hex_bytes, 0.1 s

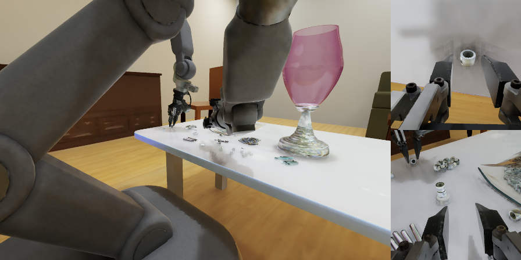R 52 160 740, -23 34 91, 97 0 24, 30. L -126 199 966, -27 95 18, -55 0 -84, 29. Camera 217, 0 23 97, 100 0 0

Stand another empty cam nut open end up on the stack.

800800800800800800ACA8008008007F07F37F1BBD
